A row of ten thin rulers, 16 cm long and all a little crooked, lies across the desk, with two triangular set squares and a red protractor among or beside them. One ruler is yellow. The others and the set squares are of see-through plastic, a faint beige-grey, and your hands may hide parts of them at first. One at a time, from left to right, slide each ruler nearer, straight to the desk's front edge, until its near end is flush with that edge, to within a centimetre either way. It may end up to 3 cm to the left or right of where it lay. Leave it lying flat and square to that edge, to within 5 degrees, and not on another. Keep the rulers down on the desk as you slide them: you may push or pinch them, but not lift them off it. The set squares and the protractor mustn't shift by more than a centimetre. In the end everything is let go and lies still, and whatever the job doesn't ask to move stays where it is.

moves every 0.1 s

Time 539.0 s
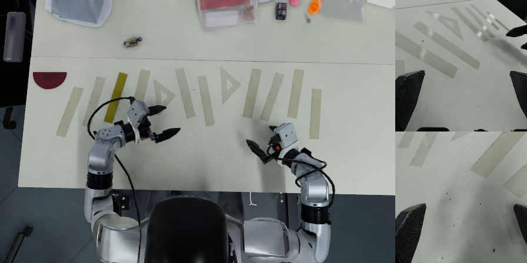C582 R546705279447561559584527548084e569675208 L485697289588531537548457423084e439687228

L492499500500498502464
L483499501500496503464
L470497502500493506477
L461496502500492507495
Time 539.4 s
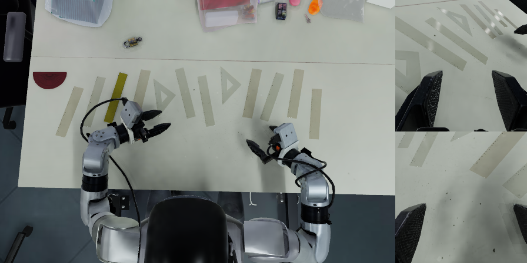C582 R546705279447561559584527548084e569675208 L478697289584536541554459426048e437685227

L468495501500494505500
L467495502501493505500
L464496502501492506500
L460497502500491507500
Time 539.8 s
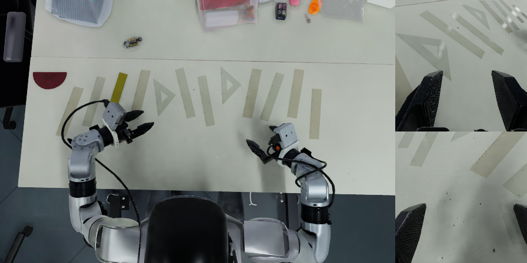C582 R546705279447561559584527548084e569675208 L466697290577542548563464431048e432682224

L459498503500491507500
L456500503500490508500
L457500503501490508500
L457501504501490508500
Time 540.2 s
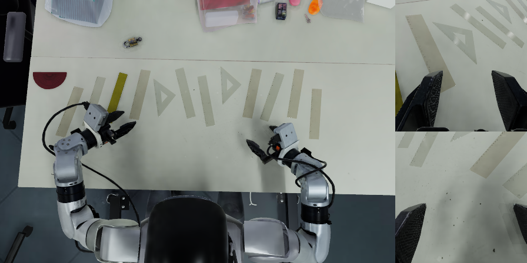C582 R546705279447561559584527548084e569675208 L455697290569548554571468437048e429680221

L455502504501490508500
L456503503501491508500
L455504503501491509500
L454504503501490509500
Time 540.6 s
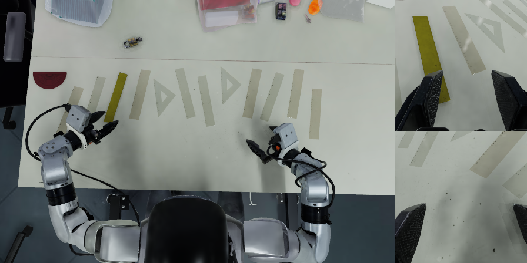C582 R546705279447561559584527548084e569675208 L440700291558554561580475446048e426677220

L455505503501490509500
L454506502501490509500
L453507502501490510500
L454507502500490510500
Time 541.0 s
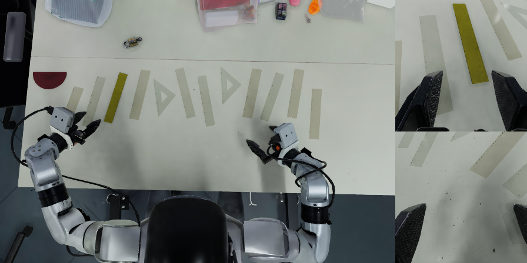C582 R546705279447561559584526548084e569675208 L426703291546559566588483455048e425675220

L454507502500490509500
L457507502501491509500
L461506501501492508500
L467505500500494507500
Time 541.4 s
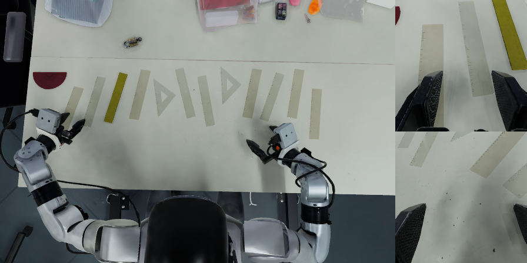C582 R546705279447561559584526548084e569675208 L415706292535562570592490463048e424674221

L472503500500495506500
L477503500500496505500
L482502499500496505500
L484500500500497504500
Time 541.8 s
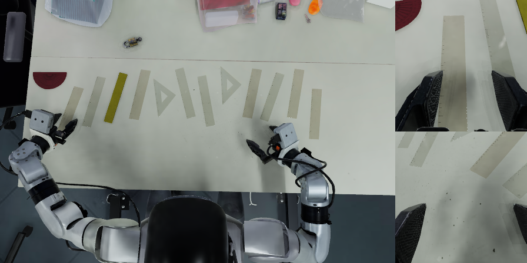C582 R546705279447561559584526548084e569675208 L408708292529564571594494467048e424673223

L485499500500497504500
L485500500500497504500
L486499499500498504500
L486498500500498504500
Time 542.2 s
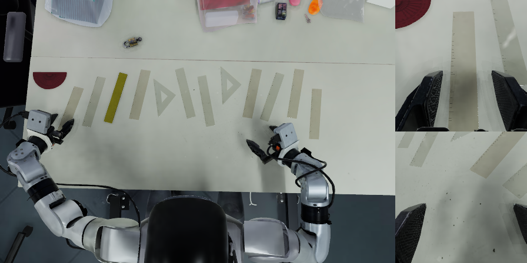C582 R546705279447561559584526548084e569675208 L404709292526564572595496470048e424672224

L489498500500498503500
L492498500
L494496500
L495496500
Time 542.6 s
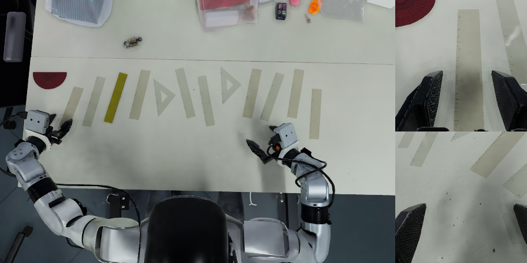C582 R546705279447561559584526548084e569675208 L403710292525565572595496470048e424672225

L495496500
L495496500
L496497500
L497498500
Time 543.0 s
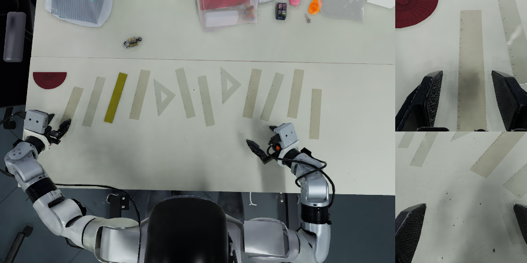C582 R546705279447561559584526548084e569675208 L402709292524565572596498471048e424672225

L498498500
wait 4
L503506498500501500500
L507513496
L507515496
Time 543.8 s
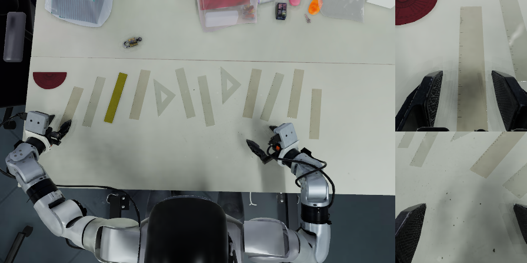C582 R546705279447561559584526548084e569675208 L402710291523565572596499471048e424672224

L505512498
L502510500
L502512499
L503512498
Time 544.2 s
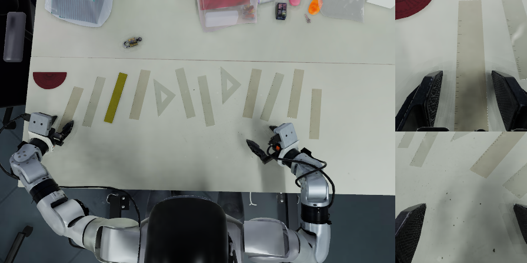C582 R546705279447561559584526548084e569675208 L403713291523565573596499470048e425673225

L503511498
L503508499499501499478
L503508498498501499478
L503508497498501499488
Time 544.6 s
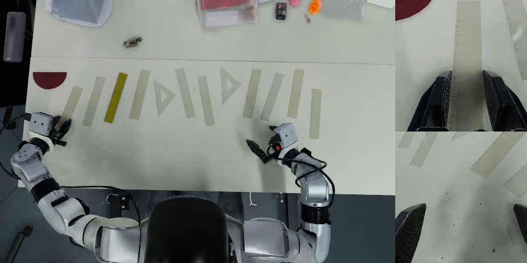C582 R546705279447561559584526548084e569675208 L403714292524564574595500470030e425674225

L503508496
L503508496
L503508496
L503508491497498499506
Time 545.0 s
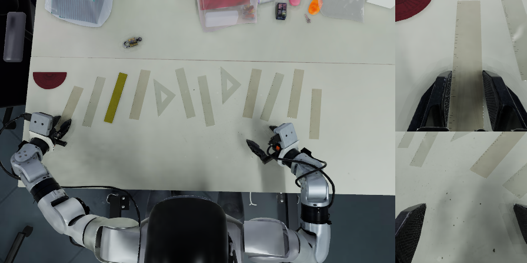C582 R546705279447561559584526548084e569675208 L403714292524563574595501469030e425674224

L503508486498497499500
L504507475498493498500
L504507466498490497500
L505507458497487497500
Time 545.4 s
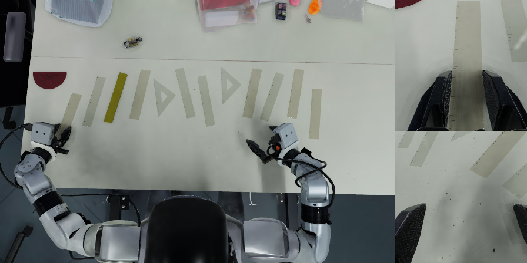C582 R546705279447561559584526548084e569675208 L403713285517563576597503476030e426676215

L505506457498486497500
L503506465498489497500
L502507463497488496500
L502508458497487497500
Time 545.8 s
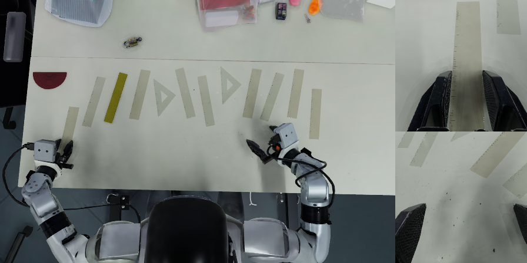C582 R546705279447561559584526548084e569675208 L405713275510562578599502485030e430678203

L502508461497488497500
L501508465496490497500
L500507467496492497500
L500508467496492497500
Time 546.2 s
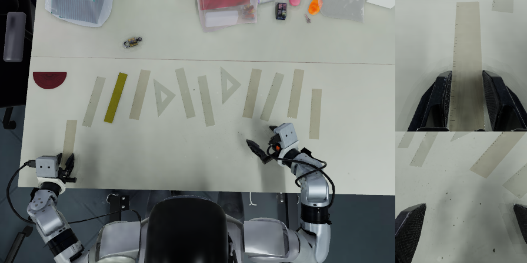C582 R546705279447561559584526548084e569675208 L406714264503562578600501495030e435677194

L499507471497493498500
L499507477497494498500
L498508478497496498500
L498507480496497498500
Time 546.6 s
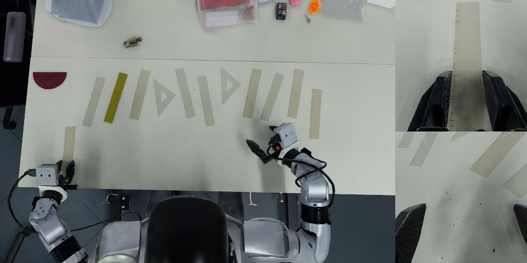C582 R546705279447561559584526548084e569675208 L406714259501562579600501498030e438677190

L498507479496497498500
L497508479496496498500
L498508480497496498500
L498508480497496498500
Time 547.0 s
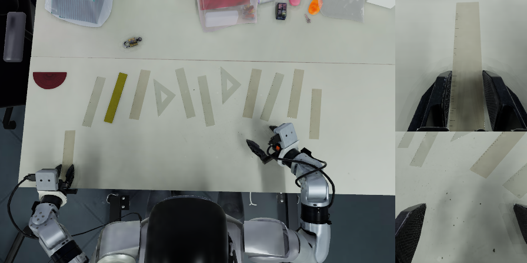C582 R546705279447561559584526548084e569675208 L406714256500561579600501498030e439676188

L497507481496496498500
L497507484496497498500
L497508486496497498500
L497508487496497498500
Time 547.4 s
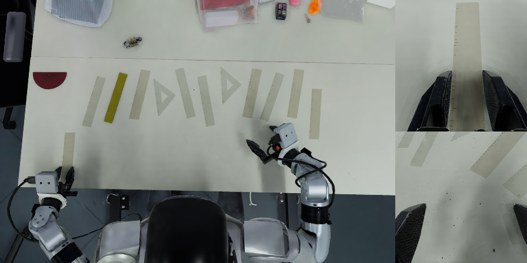C582 R546705279447561559584526548084e569675208 L406714255501561579600501498030e440676187

L497508487496496498500
L497508488496496498500
L497507488496496498500
L498507488496497498500
L498507488496497498500
L498507487496497498515
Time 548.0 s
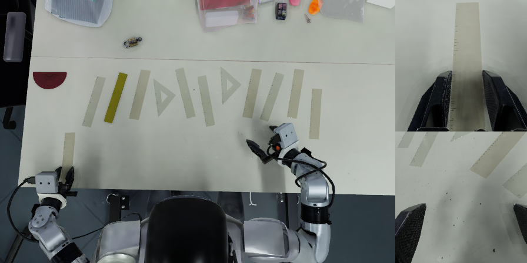C582 R546705279447561559584526548084e569675208 L406714255500561579600501499032e440676187

L498507488496496498515
L498498491496497498510
L500490497496498497500
L502488505497499498500
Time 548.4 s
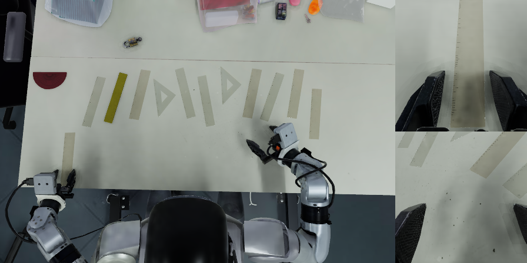C582 R546705279447561559584526548084e569675208 L406713253500566575600499501044e439675187

L504486515500501500500
L508484528503503501500
L510484535502505501500
L510489529501504500500
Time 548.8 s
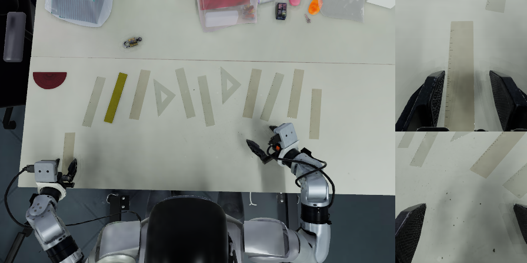C582 R546705279447561559584526548084e569675208 L408710261502565576600499498044e436675190

L511492529501504499500
L512492533501505499500
L513491534501506500500
L512494534500505500500
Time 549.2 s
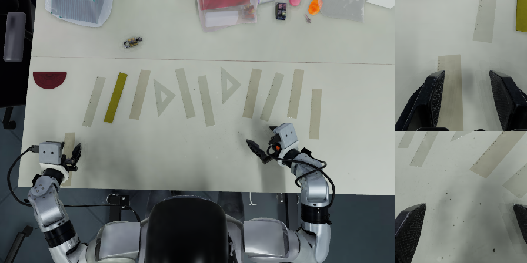C582 R546705279447561559584526548084e569675208 L412707273507565575600499492044e431677200

L513497536501505500500
L512497534501505500500
L512500533500505500500
L511500535500505500500
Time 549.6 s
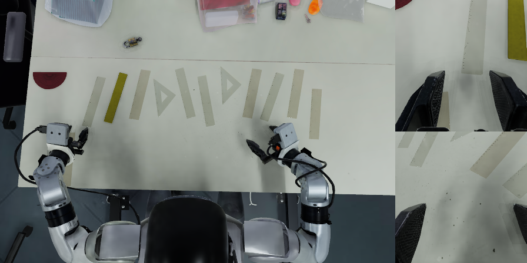C582 R546705279447561559584526548084e569675208 L417707286513565575599498485044e428678210

L510499534500504501500
L509502531500504501500
L509502530500504501500
L508501529501504501500
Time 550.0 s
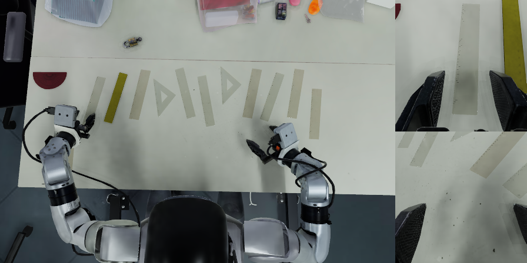C582 R546705279447561559584526548084e569675208 L421708296517566573598496481044e428678220

L505498525502504502500
L504498520502503502500
L503497518502503502500
L503495516502502502500
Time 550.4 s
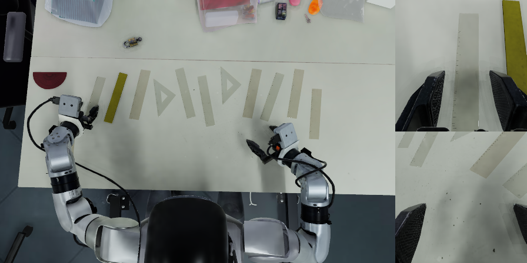C582 R546705279447561559584526548084e569675208 L423710302518567572598497479044e428677226

L503494514502502501500
L502493513503502501500
L502493514503502501500
L502493514504502502500
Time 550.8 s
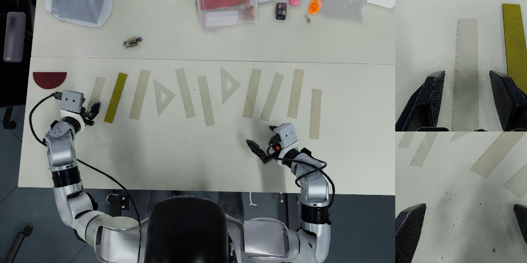C582 R546705279447561559584526548084e569675208 L423710305519567572597497478044e428677229

L502492513504502502500
L502492510503502501500
L502492508503502501500
L502492507503501501500
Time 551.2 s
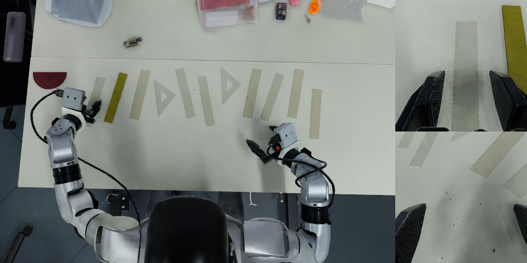C582 R546705279447561559584526548084e569675208 L424711306519568571597497476044e429677231

L501490507504501501500
L501490507504501501500
L501490507504501501500
L500491506504501501500
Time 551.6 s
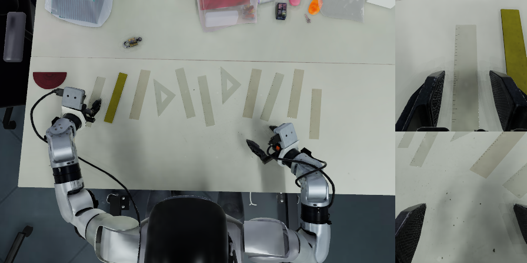C582 R546705279447561559584526548084e569675208 L424710307519567572597498476044e429677231

L500494504
L500496502
L499497501
hold
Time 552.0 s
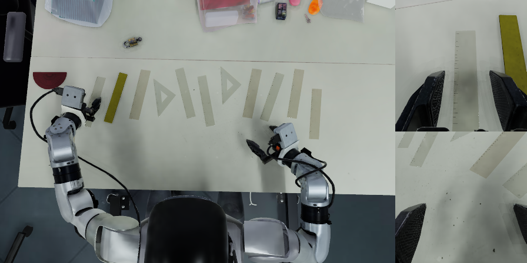C582 R546705279447561559584526548084e569675208 L424708308519565573597499475044e429677231

hold
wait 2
L499507498
L499514497
L499519497
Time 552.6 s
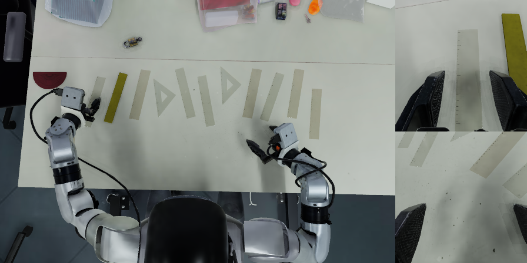C582 R546705279447561559584526548084e569675208 L424710308519564574597500475044e429677231

L501521497
L502517497
L502514497
L502509498498501499479
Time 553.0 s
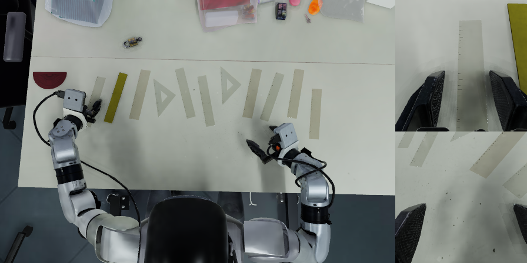C582 R546705279447561559584526548084e569675208 L423713308519564574597500475039e430678230

L503508498498501499479
L503507498498500499488
L502506497
L503506497
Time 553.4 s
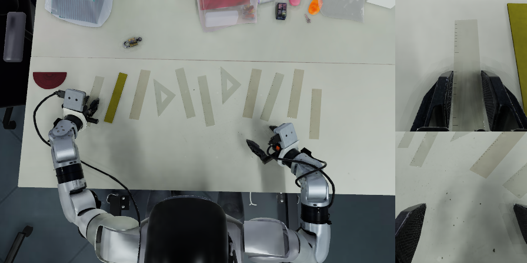C582 R546705279447561559584526548084e569675208 L423713308519564574597500475027e430678230

L503507497
L503506492498499499506
L502506487
L501506475498496499500
L500506467498494498500
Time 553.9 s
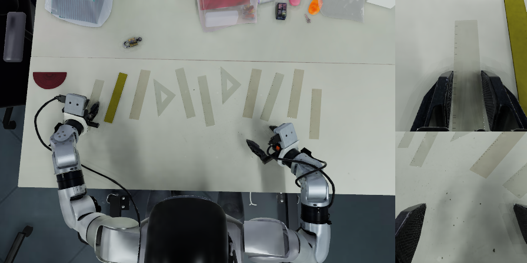C582 R546705279447561559584526548084e569675208 L423713304517563576597502477027e430680225

L500505459498492498500
L500506456497491498500
L500504466497493498500
L499504465497493498500
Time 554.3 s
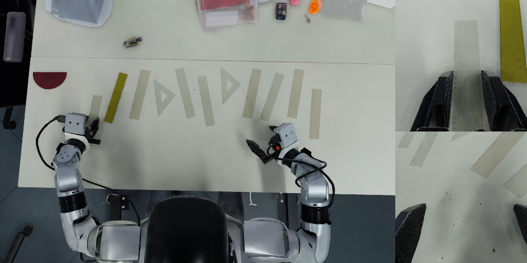C582 R546705279447561559584526548084e569675208 L424713292512563577599501484027e432682213

L498505461497492498500
L499504467498493499500
L498504465497492499500
L498505461497492499500
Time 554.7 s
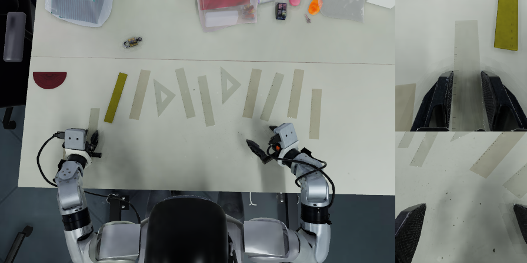C582 R546705279447561559584526548084e569675208 L423714281506563577600500492027e435682203

L498503466498493499500
L498504469498495499500
L499505470498496498500
L499504471498497499500
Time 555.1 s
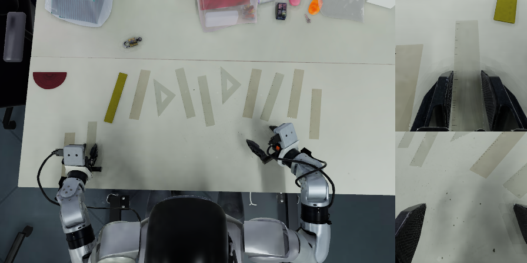C582 R546705279447561559584526548084e569675208 L423714271502563578600500498027e439681194

L499504475497497499500
L499504481497497499500
L499504483498498499500
L499505484498499499500
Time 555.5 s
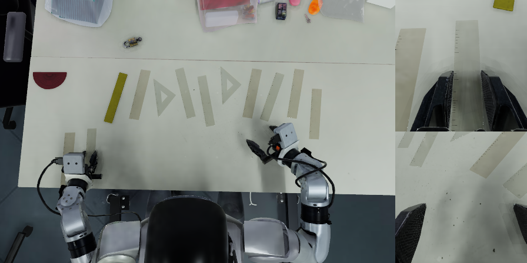C582 R546705279447561559584526548084e569675208 L423714266501563578600500499027e441679189

L499505484
L499505485497499499500
L498505484497498499500
L498505484497498499500
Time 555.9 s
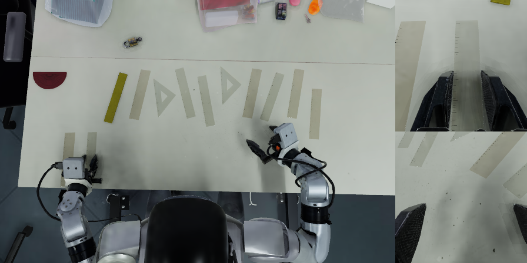C582 R546705279447561559584526548084e569675208 L423714263501563578600499499027e443678187

L498505486497498500500
L498505489497499500500
L498505491497499500500
L498505491497498499500
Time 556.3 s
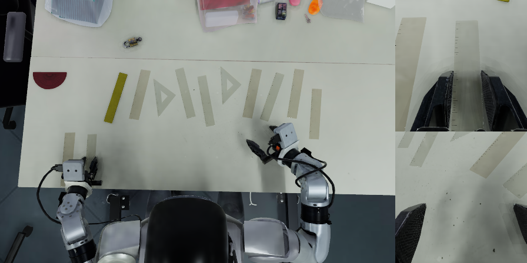C582 R546705279447561559584526548084e569675208 L423714262501563578600500499027e443677186

L498505492497498499500
L498505492497498499500
L498505493497499499500
L499504494
